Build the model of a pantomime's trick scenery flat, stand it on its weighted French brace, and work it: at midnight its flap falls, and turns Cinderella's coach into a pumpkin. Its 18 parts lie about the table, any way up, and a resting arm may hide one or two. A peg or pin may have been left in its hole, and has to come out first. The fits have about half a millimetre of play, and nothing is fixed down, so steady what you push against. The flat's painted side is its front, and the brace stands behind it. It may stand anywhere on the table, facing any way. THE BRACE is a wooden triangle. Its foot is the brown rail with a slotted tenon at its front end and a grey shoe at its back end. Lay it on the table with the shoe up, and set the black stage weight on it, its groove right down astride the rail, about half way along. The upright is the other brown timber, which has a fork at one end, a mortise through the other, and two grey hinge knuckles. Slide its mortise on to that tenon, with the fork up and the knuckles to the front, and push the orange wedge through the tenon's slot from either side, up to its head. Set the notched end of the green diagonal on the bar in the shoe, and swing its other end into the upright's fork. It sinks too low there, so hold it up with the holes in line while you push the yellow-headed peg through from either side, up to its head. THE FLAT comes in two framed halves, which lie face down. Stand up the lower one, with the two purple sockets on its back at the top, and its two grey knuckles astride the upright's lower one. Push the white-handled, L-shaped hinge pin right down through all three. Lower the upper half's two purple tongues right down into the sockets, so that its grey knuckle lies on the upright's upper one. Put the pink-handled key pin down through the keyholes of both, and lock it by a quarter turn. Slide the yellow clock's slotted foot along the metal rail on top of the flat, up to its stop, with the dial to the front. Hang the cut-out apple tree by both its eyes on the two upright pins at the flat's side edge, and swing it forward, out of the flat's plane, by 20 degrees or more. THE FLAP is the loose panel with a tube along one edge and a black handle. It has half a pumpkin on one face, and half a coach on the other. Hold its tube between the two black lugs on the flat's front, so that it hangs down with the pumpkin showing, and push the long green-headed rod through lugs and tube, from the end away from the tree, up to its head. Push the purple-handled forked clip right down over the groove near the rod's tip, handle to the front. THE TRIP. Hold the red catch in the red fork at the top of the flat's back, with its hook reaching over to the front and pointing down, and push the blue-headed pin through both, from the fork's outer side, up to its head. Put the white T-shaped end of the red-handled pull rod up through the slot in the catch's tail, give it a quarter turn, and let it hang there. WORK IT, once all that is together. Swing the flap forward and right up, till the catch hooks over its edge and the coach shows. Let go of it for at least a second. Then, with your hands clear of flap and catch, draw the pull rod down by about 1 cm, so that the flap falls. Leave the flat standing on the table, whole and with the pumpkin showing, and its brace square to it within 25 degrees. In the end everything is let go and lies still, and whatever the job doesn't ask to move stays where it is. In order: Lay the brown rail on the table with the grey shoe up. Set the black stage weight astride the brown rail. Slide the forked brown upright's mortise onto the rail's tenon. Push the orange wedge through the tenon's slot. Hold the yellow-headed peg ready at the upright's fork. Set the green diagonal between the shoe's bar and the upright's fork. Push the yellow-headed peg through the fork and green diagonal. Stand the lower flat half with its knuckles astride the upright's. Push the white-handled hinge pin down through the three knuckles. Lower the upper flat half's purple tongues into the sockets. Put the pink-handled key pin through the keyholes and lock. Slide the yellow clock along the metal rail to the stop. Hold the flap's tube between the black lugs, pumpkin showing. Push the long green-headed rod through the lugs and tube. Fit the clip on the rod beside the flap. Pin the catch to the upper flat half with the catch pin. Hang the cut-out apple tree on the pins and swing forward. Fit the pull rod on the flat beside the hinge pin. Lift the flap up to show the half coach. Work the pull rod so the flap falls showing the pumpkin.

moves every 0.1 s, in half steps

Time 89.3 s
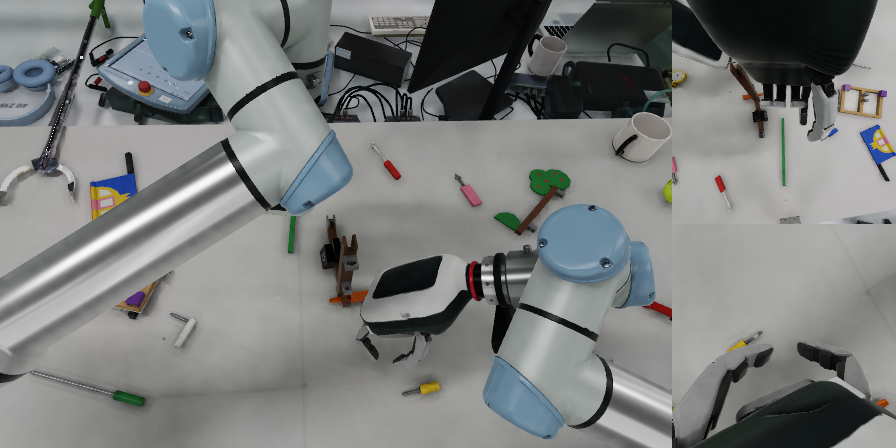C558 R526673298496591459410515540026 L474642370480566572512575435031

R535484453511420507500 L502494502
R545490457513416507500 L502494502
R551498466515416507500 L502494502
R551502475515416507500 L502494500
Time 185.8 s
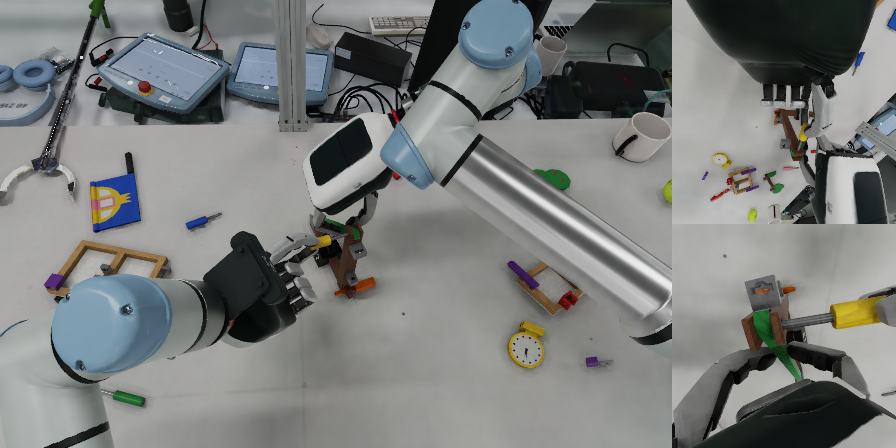C558 R507657348505599487402502480011 L496644335571505571496600496014

L499504496
L501504496
L498504498
hold
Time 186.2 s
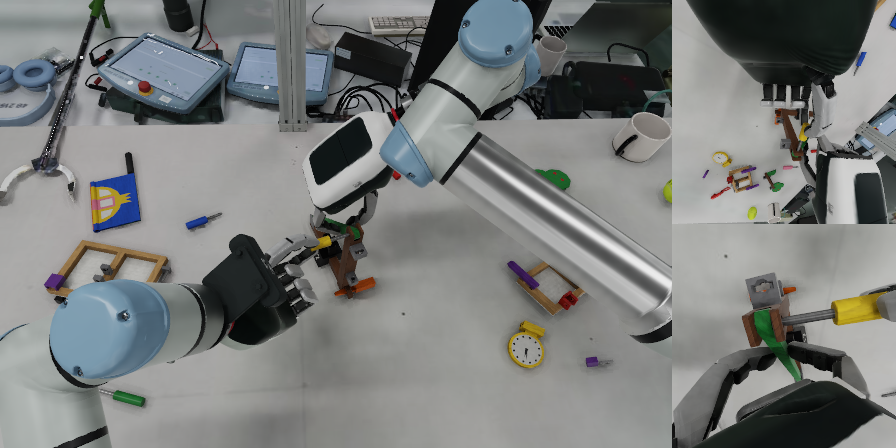C558 R507657348505599486402502480011 L496644335570504571498600497015

hold
hold
hold
hold
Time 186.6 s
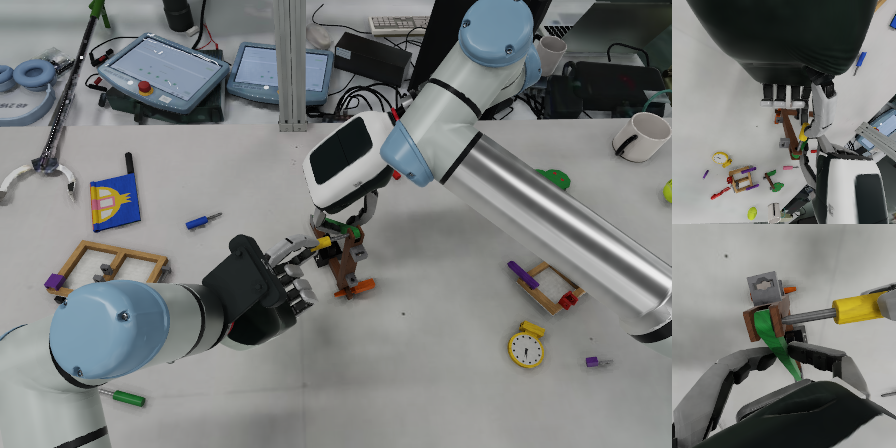C558 R508657348505599486402502480010 L496644335570504571498600497015

hold
L498504498500498502490
L497504495499496504490
L499502496
hold
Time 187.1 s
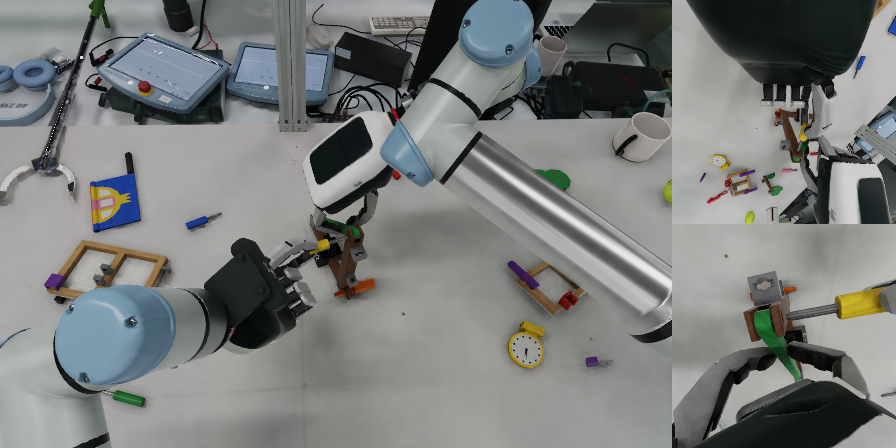C558 R508657348505599486402502480010 L496645334569506572496600496015

hold
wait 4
L500498502500500502490
hold
hold
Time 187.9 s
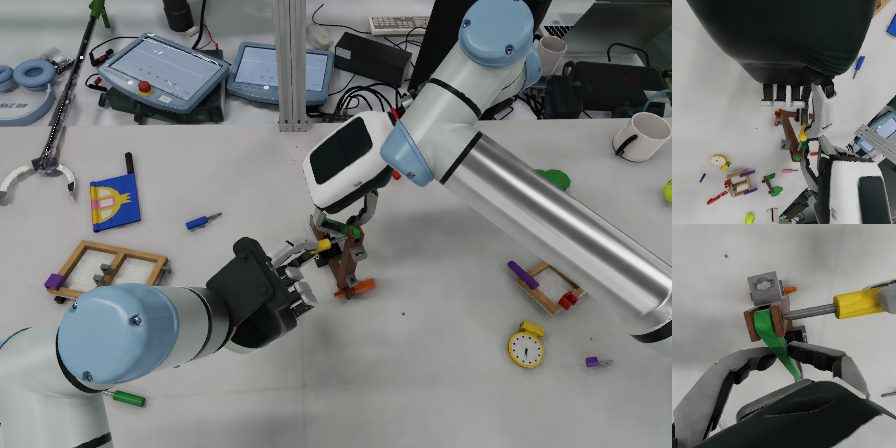C558 R508657348505599486402502480010 L496644334569506572495600496015

hold
L499500504
L499504506
L501504504
L504500501
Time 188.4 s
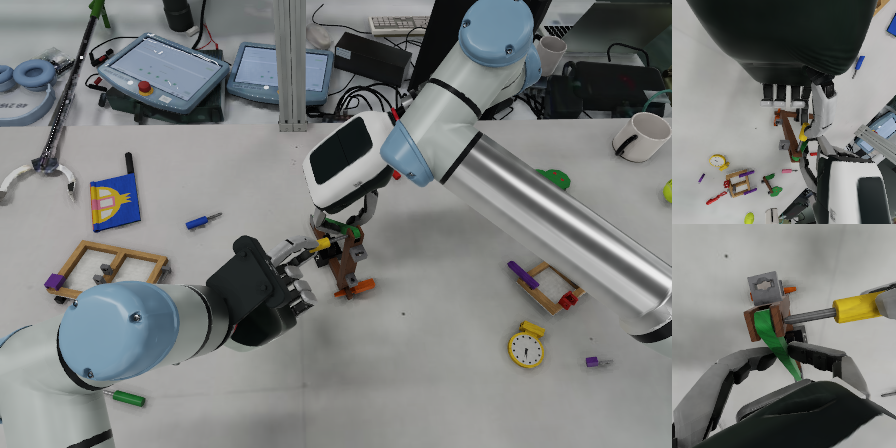C558 R508657348505599486402502480010 L496645335569506572495600496015

L506498499
L504502499
L504504499
L504504501
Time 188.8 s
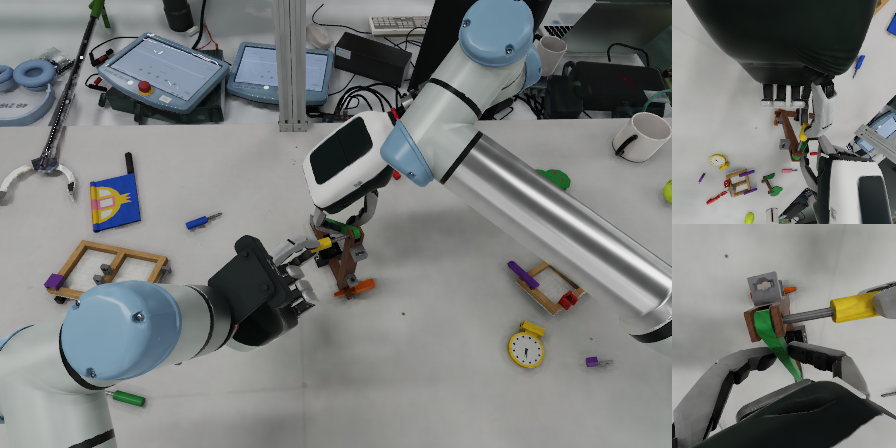C558 R508657348505599486402502480010 L496645335569506572495600496015

L506502501
L506500501
L506500501
L508500502
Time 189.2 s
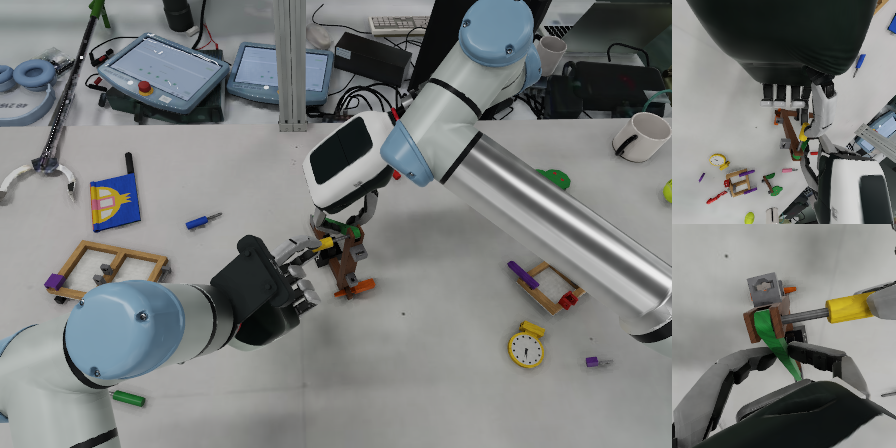C558 R508657348505599486402502480010 L497645335569506572495600496015

L506500501
L504500501
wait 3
L506500501
L509500504
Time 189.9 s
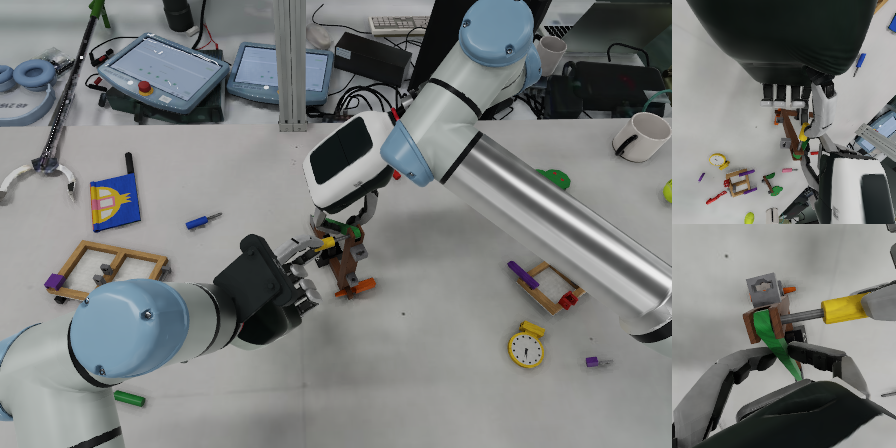C558 R508657348505599486402502480010 L498645335569506572495600496015

L511500505500500498490
L511500505
R496500499 L507498504
R496500499 L504500501
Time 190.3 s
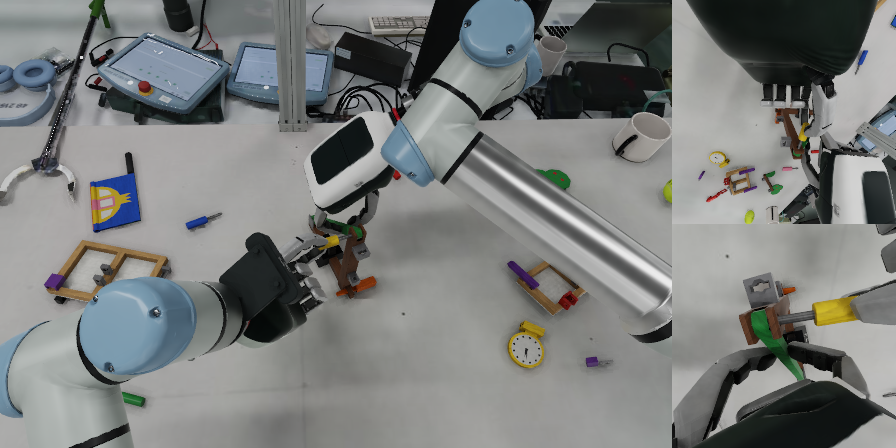C558 R508657349505599486402502480010 L499645336569506572496600496014

R496500499
R496500499
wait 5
R500500500500500498514
R500500500500500498506
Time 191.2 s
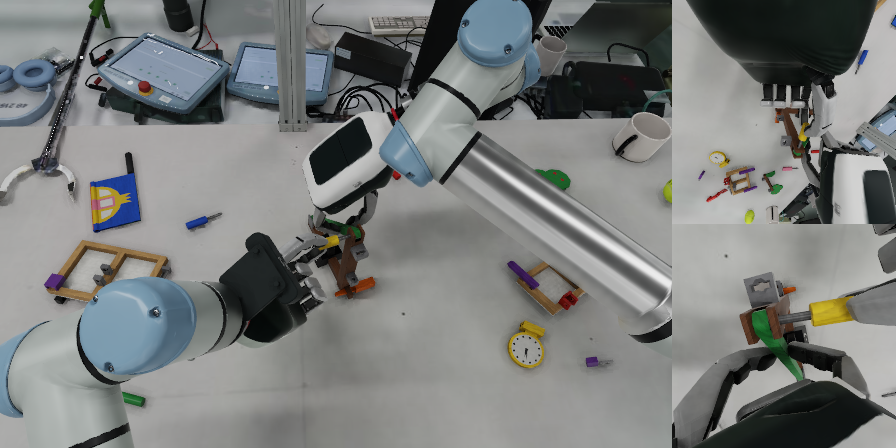C558 R508657348505599486402502480011 L499645336569506572496600496014

hold
hold
hold
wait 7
L507500504
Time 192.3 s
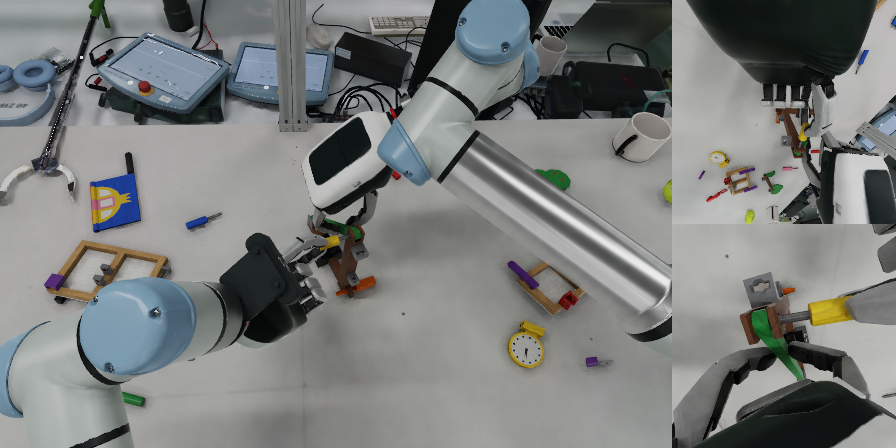C558 R508657348506599486402503480011 L500645336569506572496600496014

L513500507
L520500511500498500490
L522498511
L522498511500496500490
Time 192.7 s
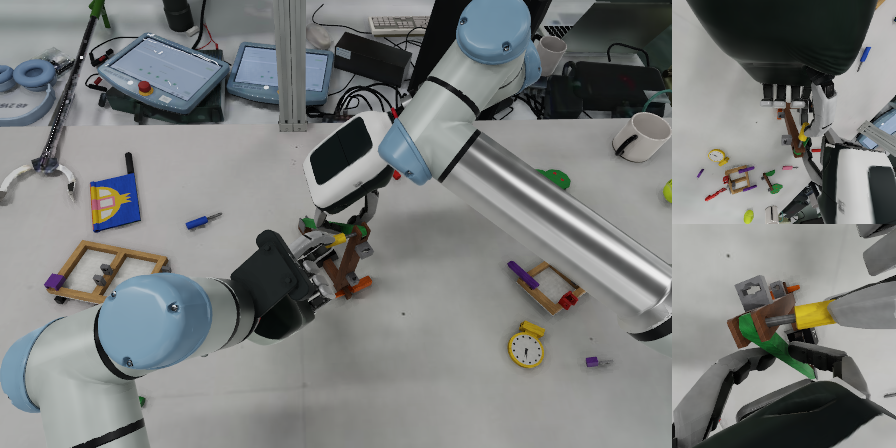C558 R508657349506599486402503480012 L503645337568506573496600496014

R496498499 L521498509
R495498497 L513498505
R495498497 L511498507
R493498496 L507498504
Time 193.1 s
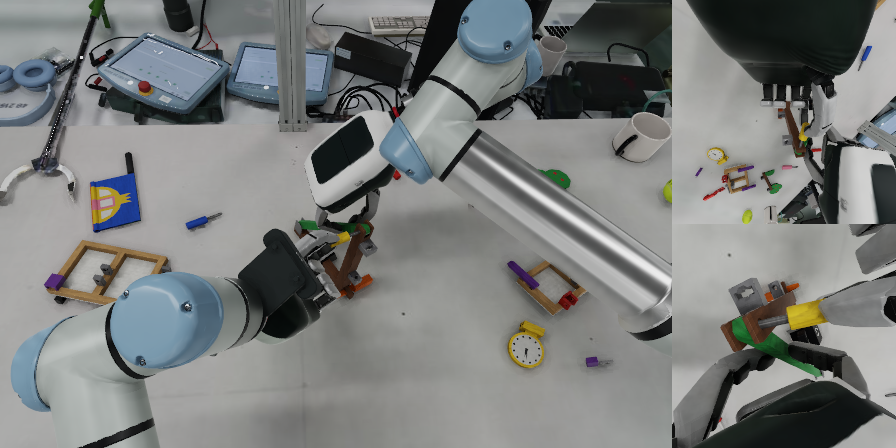C558 R509657349506599486402503480012 L504645338568506573496600496014

R493498496 L507498504
R491500494 L503498503
R493500494 L503498503
R491498494 L502496502
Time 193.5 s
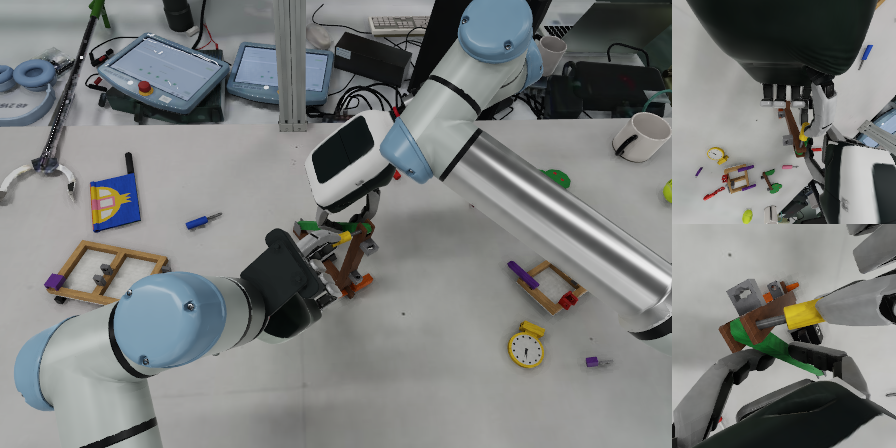C558 R509657349506599486402503480012 L504645338568506573496600496014

R491498494 L502496502
R491498494 L502496502
R491498494 L502498502
R491498494 L502498502
R491498494 L502496502
R491498494 L502496502
R491498494 L502496502
R491498494500500502489 L502498502
R491498494500500502489 L502496502
R491498494500500502493 L502496502
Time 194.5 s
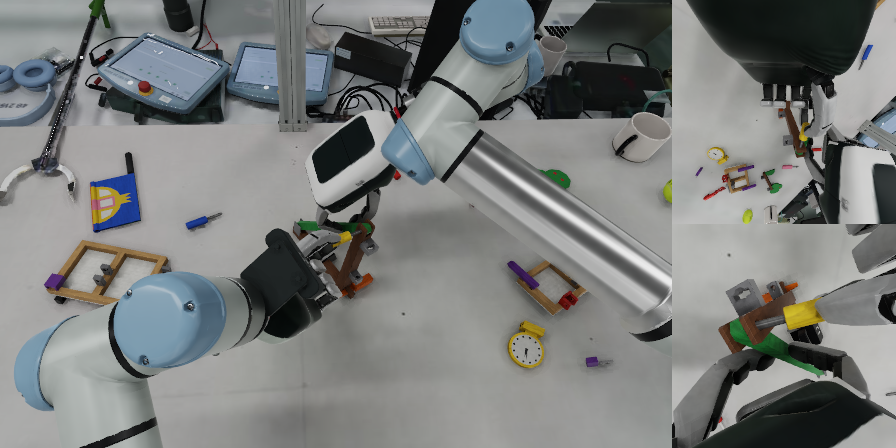C558 R509657349506599486402503480012 L504645338568506573496600496014

R491500494500498500493 L502498502
R491500494500498500493 L502498502
R493500494 L502498502
R491498494 L502496502
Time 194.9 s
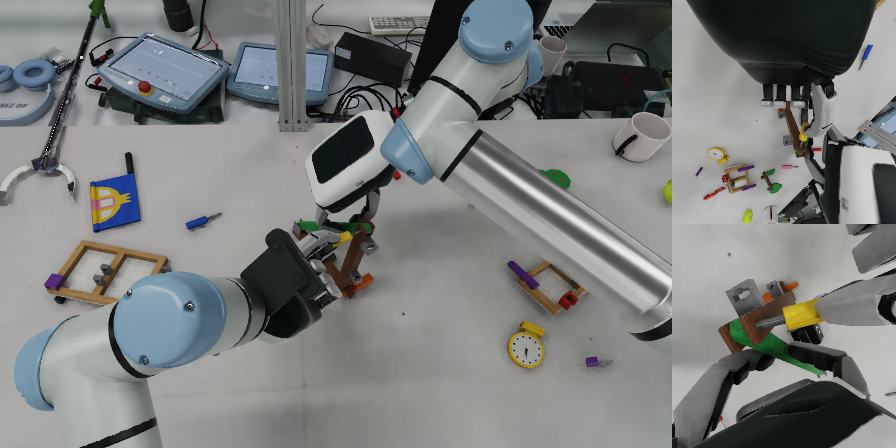C558 R509657349506599487402503480012 L504645338568506573496600496014

R491498494 L502496502
R493500494 L502496502
R493500494 L502498502
R491498494 L502498502
R491498494 L502496502
R493498494 L502496502
R493500494 L502496502
R491498494 L502496502
R491498494 L502498502
R493500494 L502498502
R493500494 L502496502
R491498494 L502496502
R493498494 L502496502
R493500494 L496496499
R493500494 L491496496
R493500494 L485496493
R495498497 L485496493
L483496492
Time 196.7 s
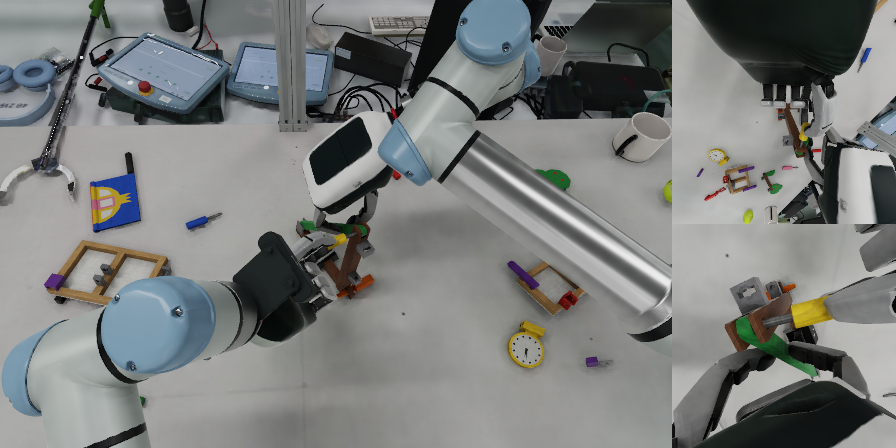C558 R508657348506599487402503480012 L502645337568506573496600496014

L483496492
L485498493
L487498493
L493498496
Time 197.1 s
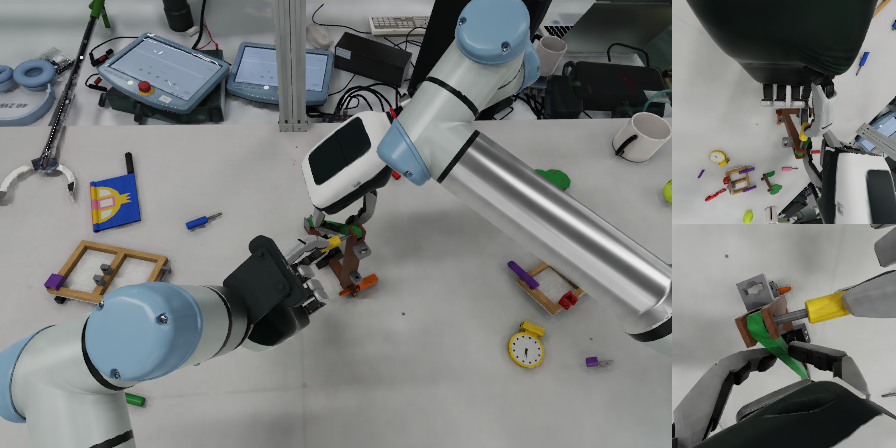C558 R507657348506599486402503479011 L500645335568506573496600496014

L497498497
hold
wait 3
L498498500502500498490
L497498497503500497490
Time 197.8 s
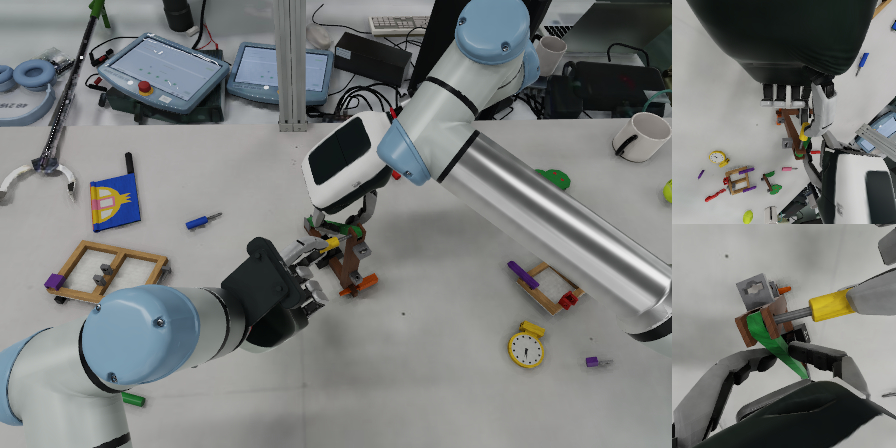C558 R507657348506599486402503479011 L500645335568506573496600496014

L495498497503500495490
L495498497503500495490
L495498497503500495490
L497498495503500495490
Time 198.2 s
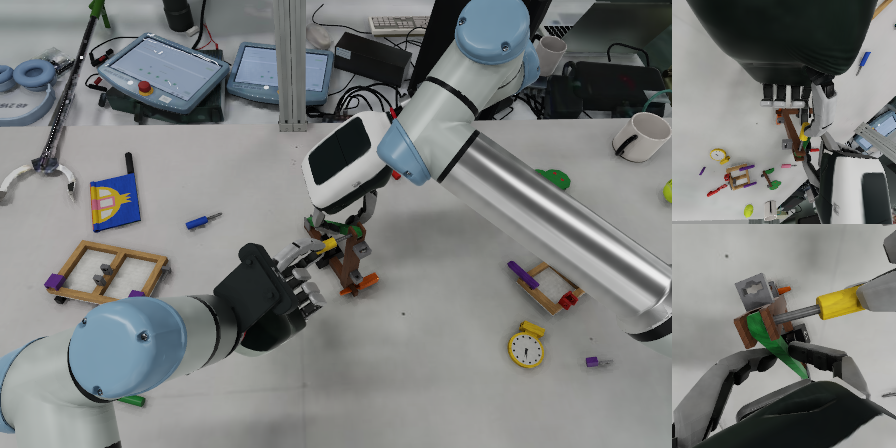C558 R507657348506599486402503480011 L498645334568502574499600498014

L497498495503500495490
L497498495503500495490
L495498495503500495490
L495498495503500495490
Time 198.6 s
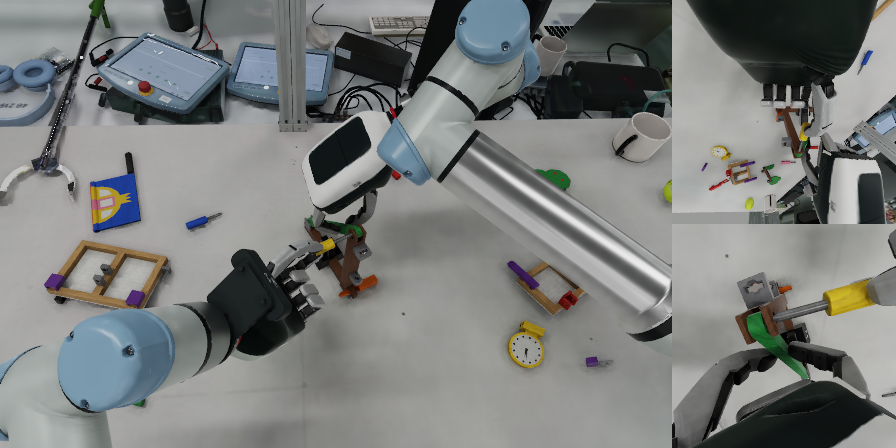C558 R507657348506599486402503480011 L498644333568498574503600500015

L495502495503500495490
L495502497503500495490
L497502497
L498504500
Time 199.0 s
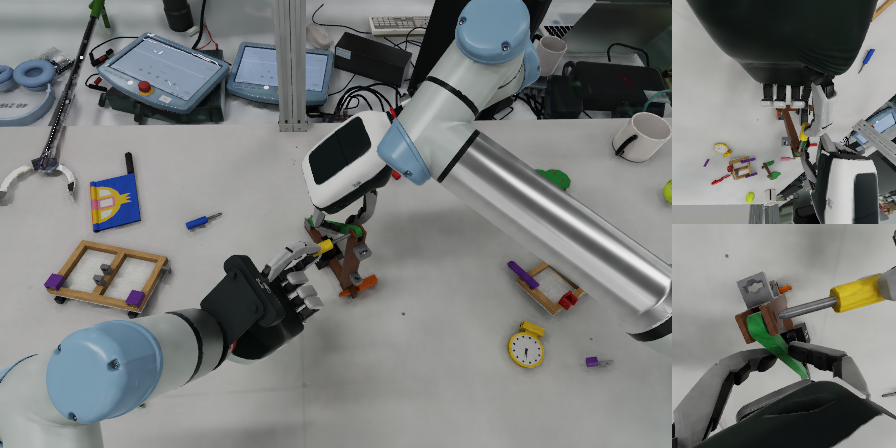C558 R507657348506599486402503480011 L497644333568494573506600502015

L500504500
L500504500
L500504500
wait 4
L500502500500498502490
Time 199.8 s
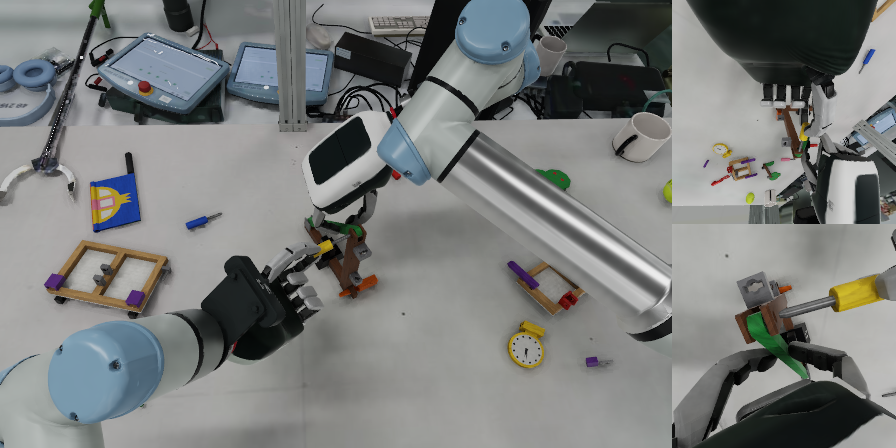C558 R507657348506599486402503480011 L497644333568495574506600502015

L500502500497498503490
hold
L502496500497498503490
L500498502
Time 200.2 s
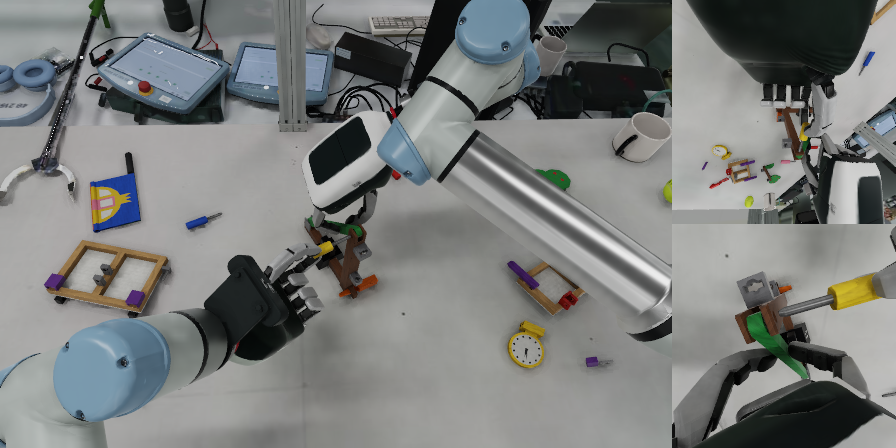C558 R507657348506599486402503480011 L497645333567497574504600501015

L502498502497498505490
L502502500497498505490
L502500500496498507490
L500500500497496505490
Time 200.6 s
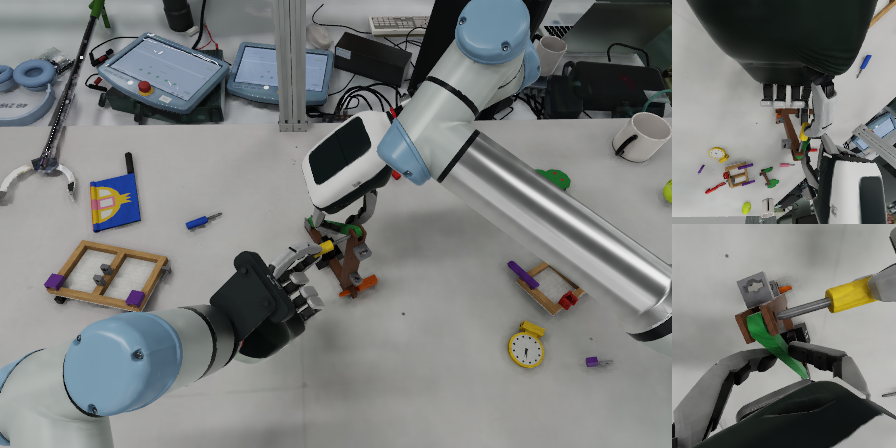C558 R507657348506599486402503480011 L497645333566500575500600499015

L500500498497498505490
hold
L502500498497498505490
L502500500497496505490
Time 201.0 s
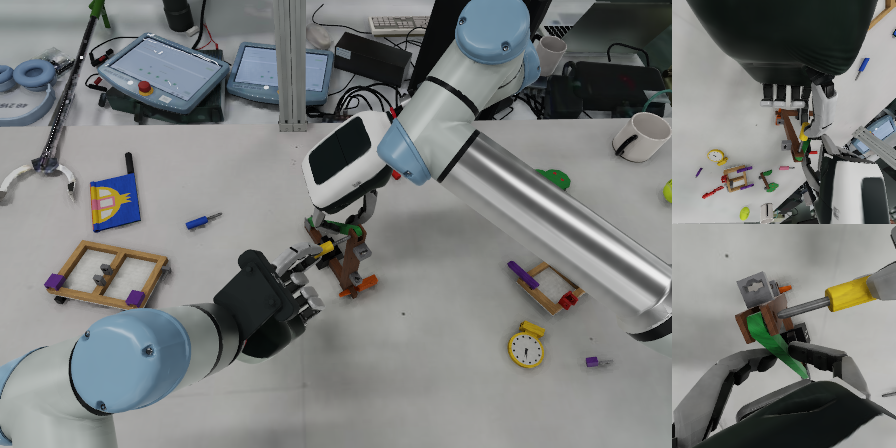C558 R507657348506599486402503480011 L497645333565503576498600498015

L502500500497496505490
L500500498497498503490
L502500498497498505490
L502500498497498505490
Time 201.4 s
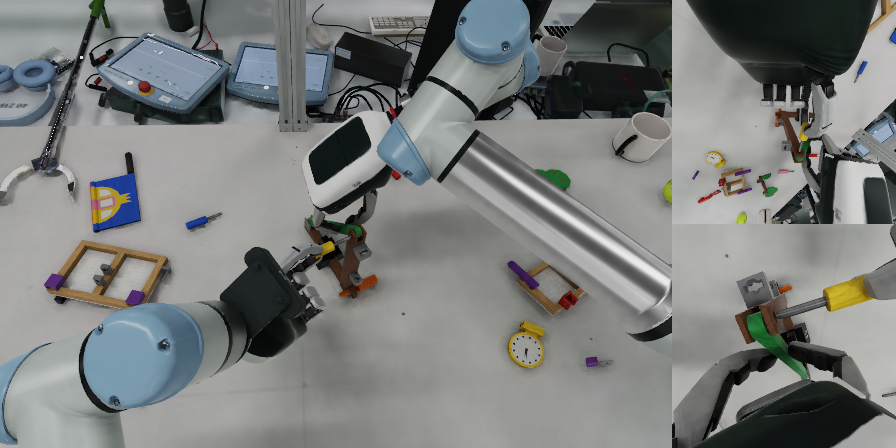C558 R507657348506599486402503480011 L498645333564506577495600496015

L502500500497498505490
hold
hold
hold
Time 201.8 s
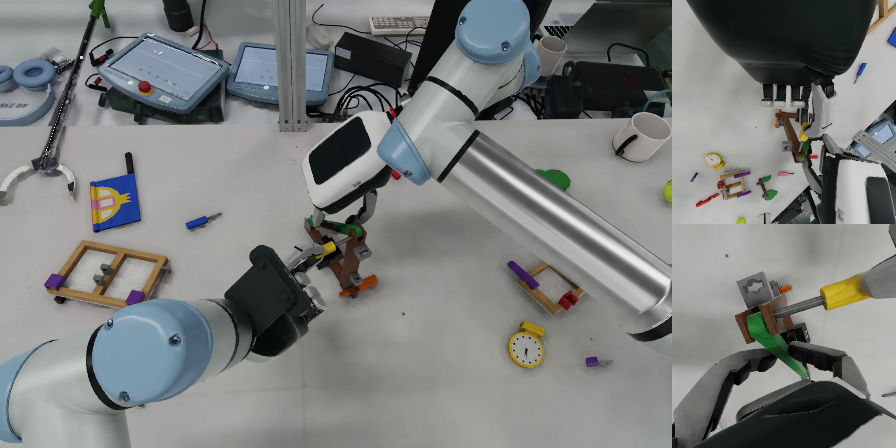C558 R507657348506599486402503480011 L498645333563508577493600495015

hold
hold
hold
hold
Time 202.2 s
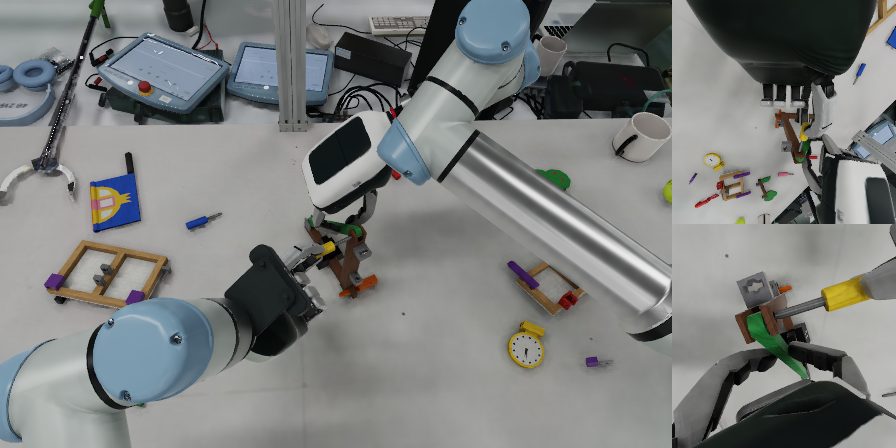C558 R507657348506599486402503480011 L498645333563509577493600495015

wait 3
L500498500
hold
hold
L498500498500498502490
hold
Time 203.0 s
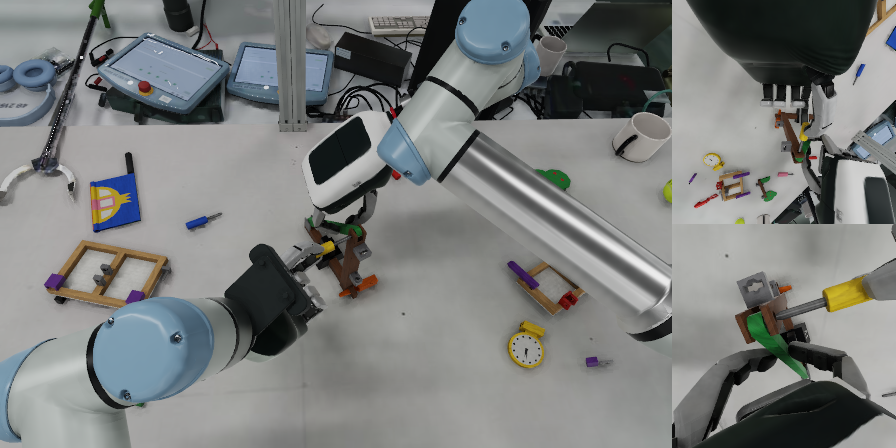C558 R507657348506599486402503480011 L498645333563509578493600494015

hold
L502502500
L501504504
L501504504
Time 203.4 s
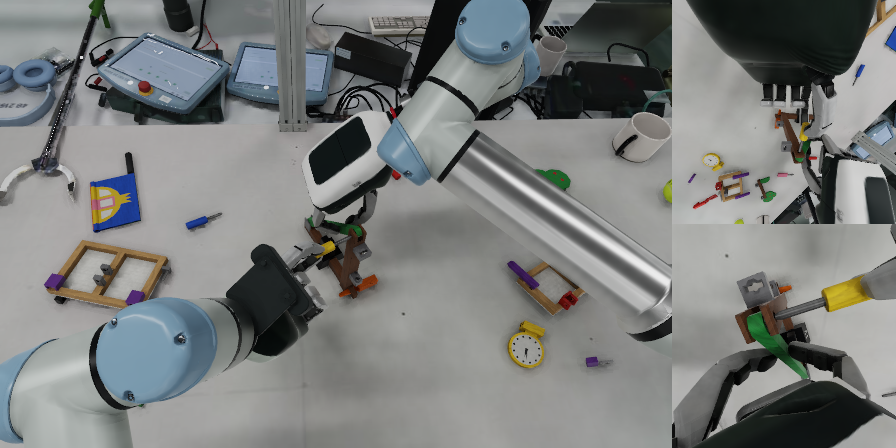C558 R507657348506599486402503480011 L498645333562509578492600494015

L503500503
L504498501
L504502501
L502504500
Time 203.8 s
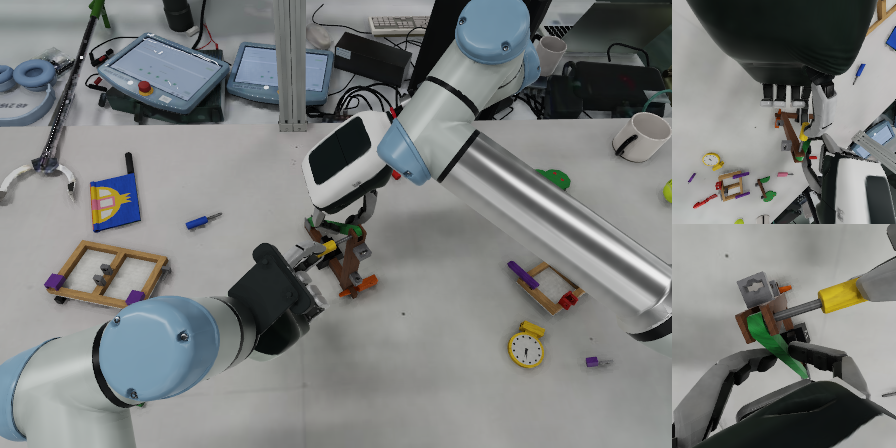C558 R507657348506599486402503480011 L499645333562509578492600494015

L502504502
L502500502
L503498503
L505498503
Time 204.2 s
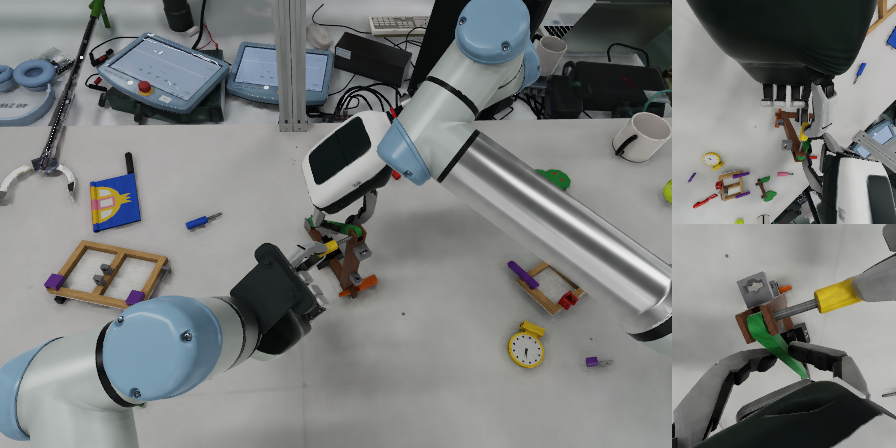C558 R507657348506599486402503480011 L499645333562509578493600494015

L505500505
L503500505
hold
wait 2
L509498506
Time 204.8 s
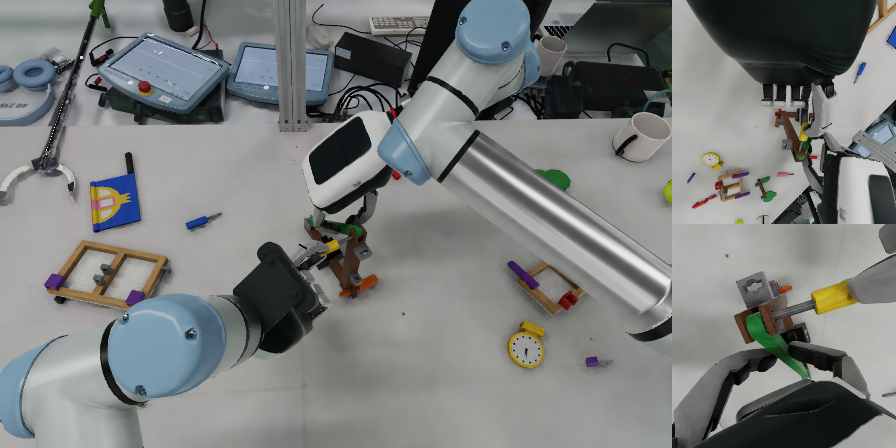C558 R508657349506599487402503480011 L500645334562509578492600494014

L516500512503500497490
L514498509
L509496504
R497502497 L504494501
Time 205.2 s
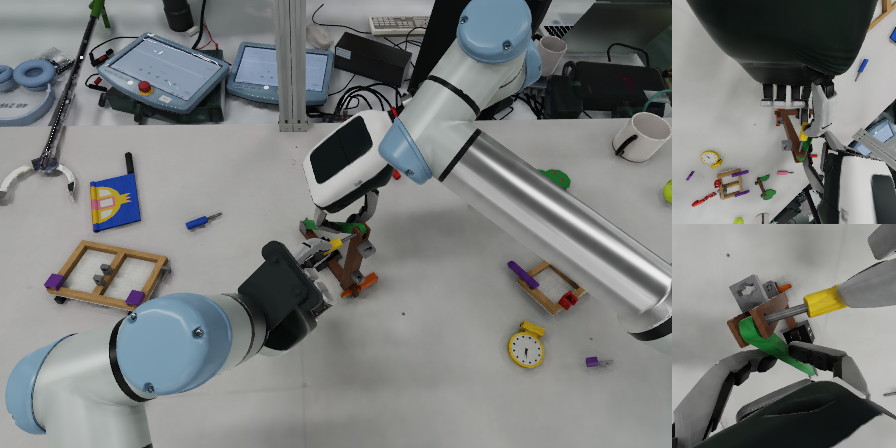C558 R508656349506599487402503480011 L501646335562508578493600495014

R497502497 L504494501
R497502497 L504494501
R497502497 L504494501
R497502497 L504494501
R497502497 L504494501
R497502497 L504494501
R497502497 L504494501
R497502497 L504494501
R497502497 L504494501
R497502497 L504494501
R497502497 L499494496
R497502497 L494494492
R497502497 L488494489
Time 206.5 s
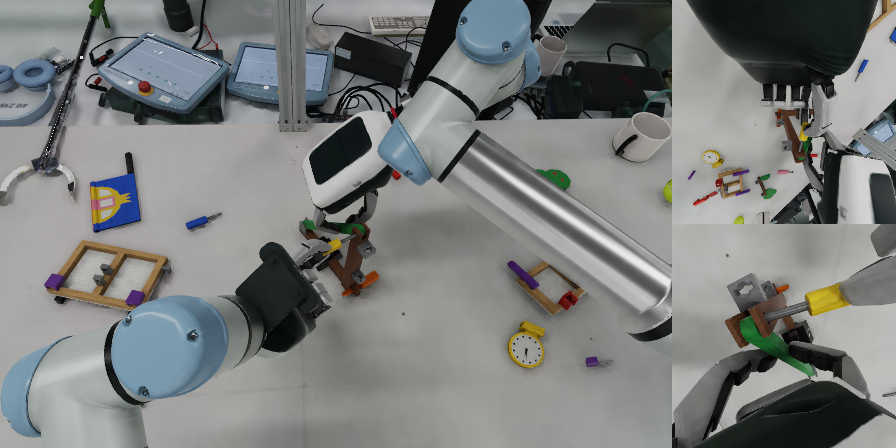C558 R508657349506599487402503480011 L500646334563508578494600495014

L488496491
L493496494
hold
hold
